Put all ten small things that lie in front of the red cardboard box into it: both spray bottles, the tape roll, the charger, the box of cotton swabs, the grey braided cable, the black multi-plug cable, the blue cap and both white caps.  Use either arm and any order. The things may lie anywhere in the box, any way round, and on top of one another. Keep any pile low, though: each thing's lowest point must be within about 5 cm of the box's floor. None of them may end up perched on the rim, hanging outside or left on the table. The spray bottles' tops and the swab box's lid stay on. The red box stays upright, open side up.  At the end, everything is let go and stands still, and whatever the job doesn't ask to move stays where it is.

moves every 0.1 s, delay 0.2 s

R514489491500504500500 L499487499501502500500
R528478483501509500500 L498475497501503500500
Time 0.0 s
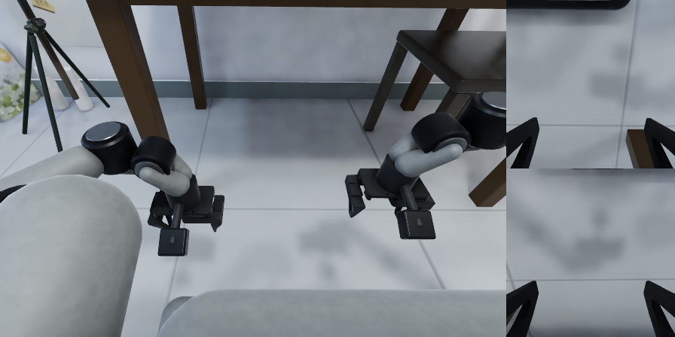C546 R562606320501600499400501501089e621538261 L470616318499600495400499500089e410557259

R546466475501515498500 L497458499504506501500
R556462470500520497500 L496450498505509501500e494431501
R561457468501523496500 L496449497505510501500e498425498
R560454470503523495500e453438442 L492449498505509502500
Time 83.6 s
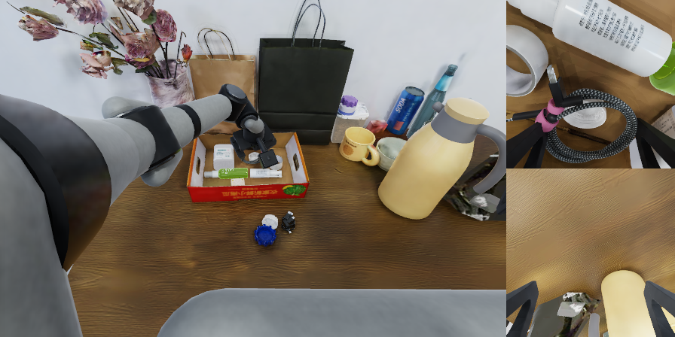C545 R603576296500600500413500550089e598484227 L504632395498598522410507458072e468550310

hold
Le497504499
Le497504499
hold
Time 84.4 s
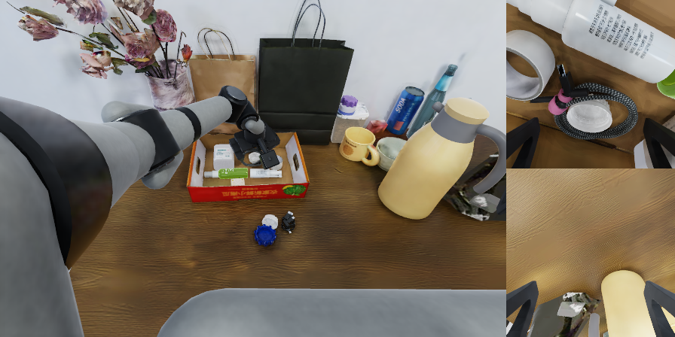C545 R603576296500600500413500550089e598484227 L505632394500598522410509458087e467551309

hold
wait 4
L498480497
L495462493
L495453474499506502500
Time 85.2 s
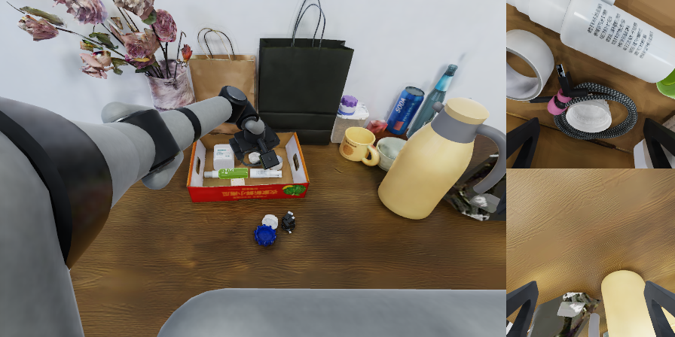C545 R603576296500600500413500550089e598484227 L505632394500598521410509458087e465550309

L495452458498512503500
L501472439495520503487
L502487432494524504487e465485481
L503497428492528504492e473491484
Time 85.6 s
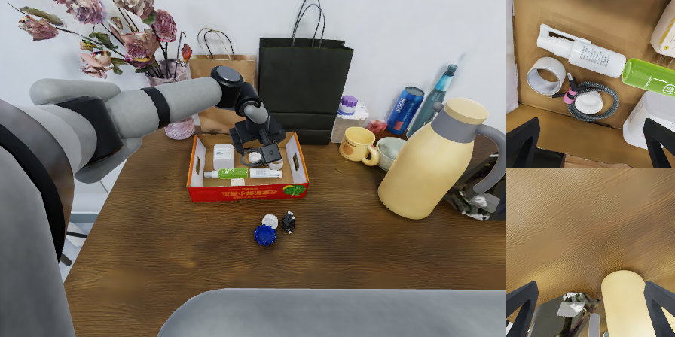C545 R603576296500600500413500550089e598484227 L507616380502598519404507471085e451543305

L504501427491529504500
L502503428491528504500
L504498430492527504500
L505499439494522502500
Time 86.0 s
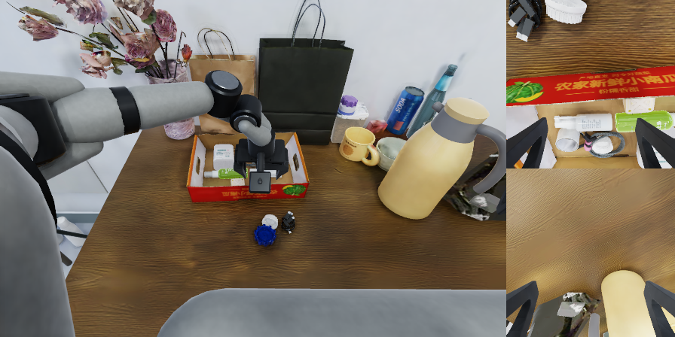C545 R602576296500600500413500550089e598484227 L509615352501600508401500510074e441538299

L504505446494517502500e491503493
L500515469496508501500e495513496
L499523487
L498517497
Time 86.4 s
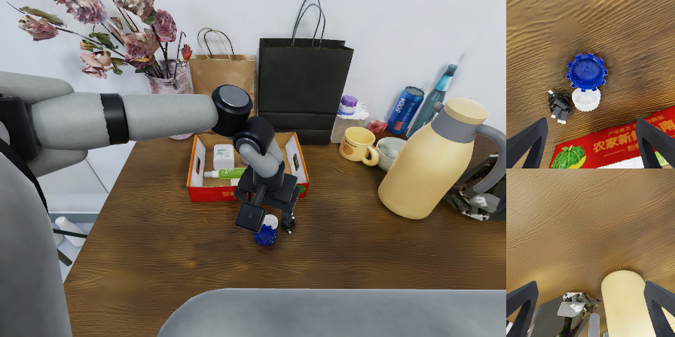C545 R602576296500600500413500550089e598484227 L511615329499600500408499539074e438537296

L501506498
L502501498
L502500499
L502500499
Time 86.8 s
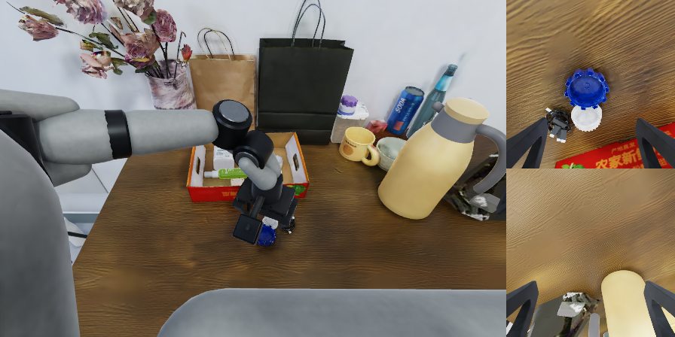C545 R602576296500600500413500550089e598484227 L510620327497600500408498540074e437540296

hold
hold
hold
hold
hold
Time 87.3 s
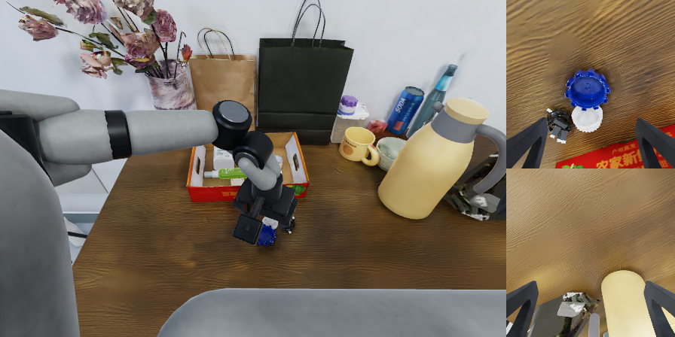C545 R602576296500600500413500550089e598484227 L510620327498600499408498539074e437541296

hold
L501514498
L502528496
L501535494
L501534494
L501524499
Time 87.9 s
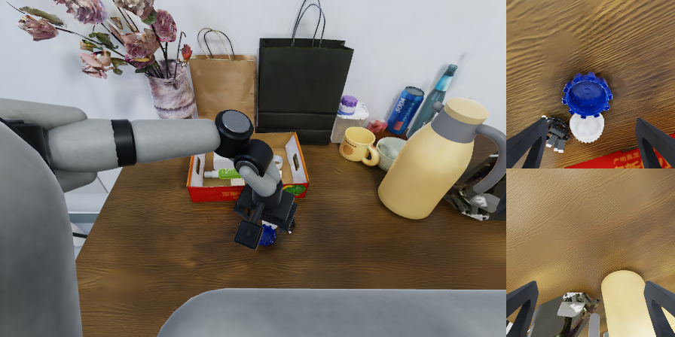C545 R602576296500600500413500550089e598484227 L511627327498600500408498539074e438544296

L501517499
L501508499500501500460
L501503499501501500460
L500500500501500500460
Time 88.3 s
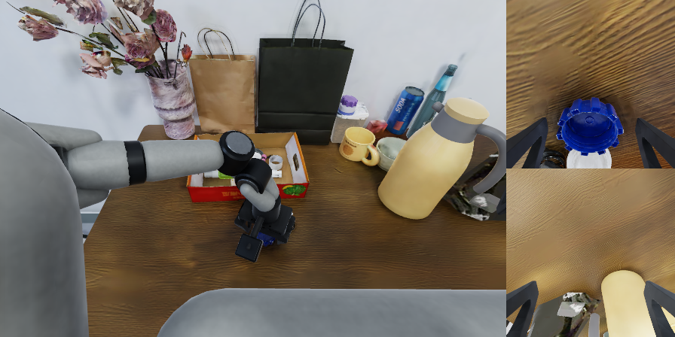C545 R602576296500600500413500550089e598484227 L511636326498600499408498539067e439550296

L500500499500500500460
L499501499500500501460
L499501499500500501460
L500485498
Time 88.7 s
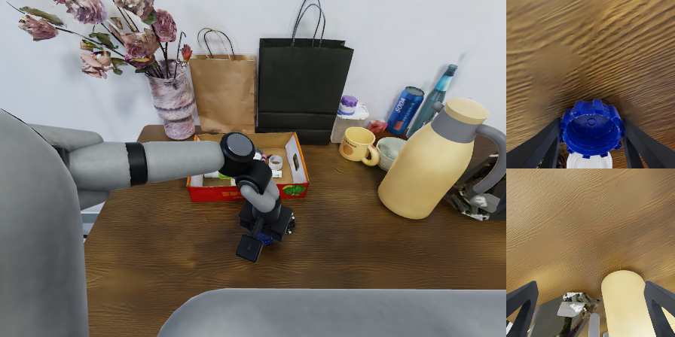C545 R602576296500600500413500550089e598484227 L511636327498600500408498539051e439550296

L500471498
L499457502
L495452508e491474497
L496468506e494485497
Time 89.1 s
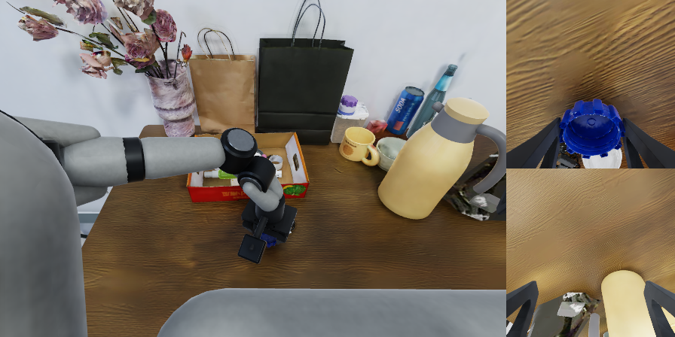C545 R602576296500600500413500550089e598484227 L512630324499600497408500540051e438548296

L497486505
L496497502
L496498502
L496498502
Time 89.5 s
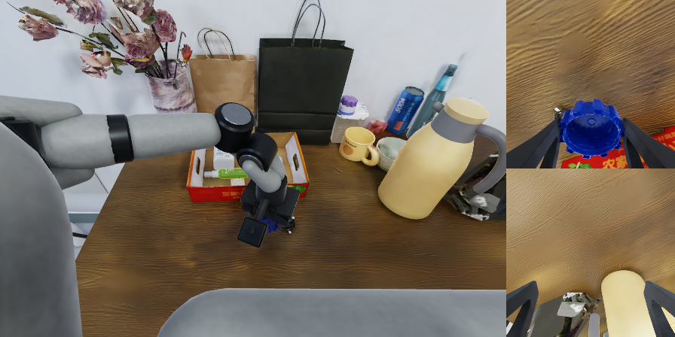C545 R602576296500600500413500550089e598484227 L513620326499600500408499539051e437542295

L498498501
L499499501
hold
hold
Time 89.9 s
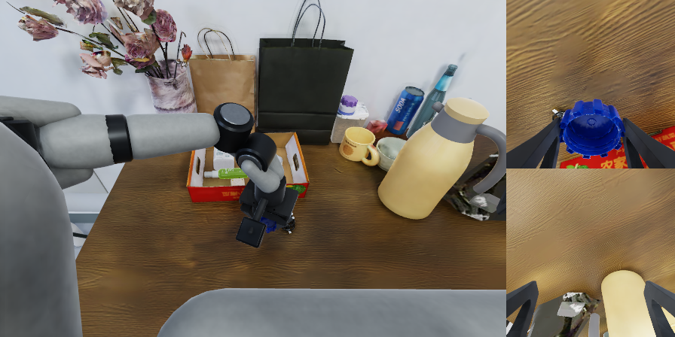C545 R602576296500600500413500550089e598484227 L512620326498600500408498539051e437542295

L500484514499496500490
L501469527498491500490
L503470555500484500490
L507480569500480500490
L507496571498479501490
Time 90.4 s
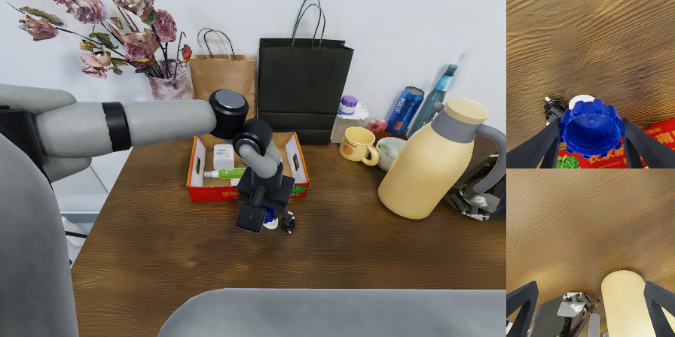C545 R602576296500600500413500550089e598484227 L510614333497600496405499530051e439539297

L510502568497480500490
L513521549497486499490
L512542529497492499490
L509552506
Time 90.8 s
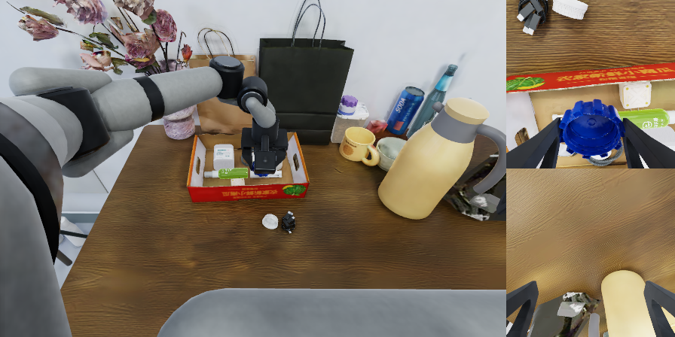C545 R602576296500600500413500550089e598484227 L510612362498600494400498500051e452541305

L509548496
L509531496
L507521499
L504509499501500498517
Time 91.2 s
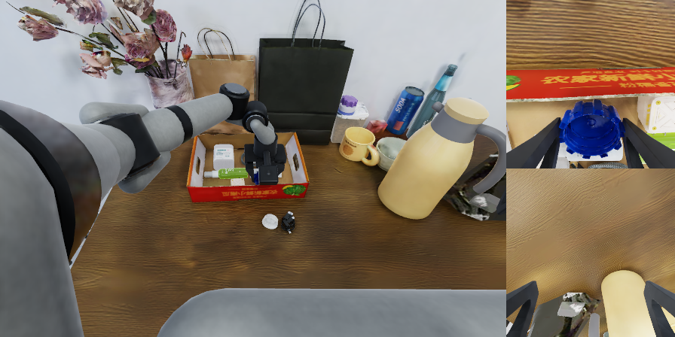C545 R603576296500600500413500550089e598484227 L511630365496599490400496496051e461551308

L500502499501500498517
L500500499501501499516
hold
L502501499
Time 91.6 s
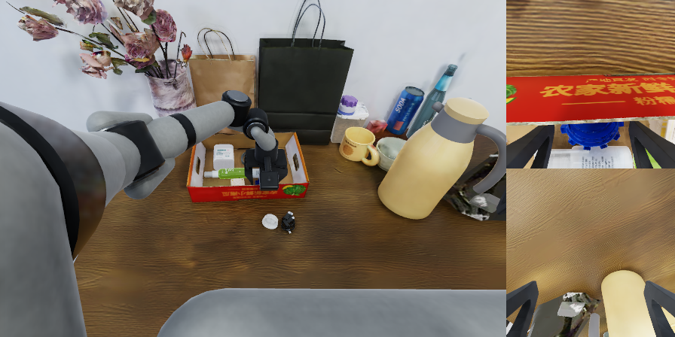C545 R603576296500600500413500550089e598484227 L511633365498600492400497497064e462554308

L503500499
L502501499
hold
hold
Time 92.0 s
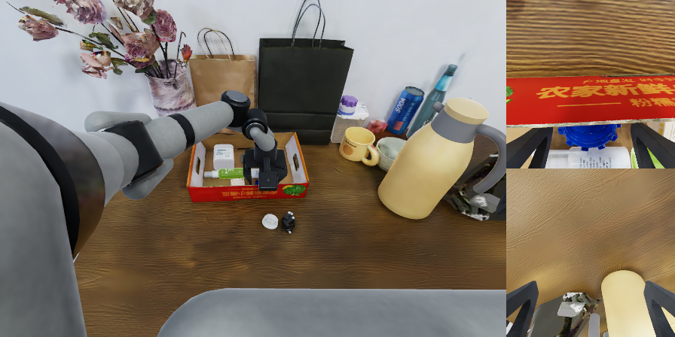C545 R603576296500600500413500550089e598484227 L511633365498600492400498497066e461554307

hold
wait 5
L498479503
L496458506
L496445496501486501500
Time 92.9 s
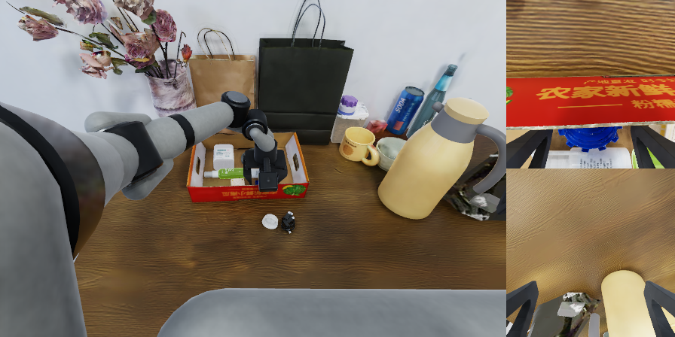C545 R603576296500600500413500550089e598484227 L512633365499600491400498497066e460553307

L499443484503473502500
L499465465502463503475
L497482462502457503475
L499493458501455502485
